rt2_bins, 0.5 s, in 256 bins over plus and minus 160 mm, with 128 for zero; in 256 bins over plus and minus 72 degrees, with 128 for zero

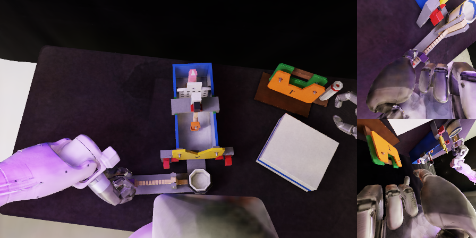R 462 -332 279, 28 55 -79, -96 12 -25, 21, tips -55 -80 195, -48 -105 194, -28 -77 100, -9 -79 93, 10 -87 83. L 259 195 75, 32 -66 -68, -94 -29 -16, 38, tips -53 73 198, -50 118 198, -23 75 103, -3 77 97, 16 85 87. Camera 180 48 1045, 29 2 -96, 8 -100 0

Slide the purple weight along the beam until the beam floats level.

0 128 128 128 128 128 128 195 128 128 128 128 128 128 128 128 128 128 128 128 128 128 128 128 126 130 130 129 128 209 131 133 126 130 124 127 128 128 128 128 128 128 128 128 128
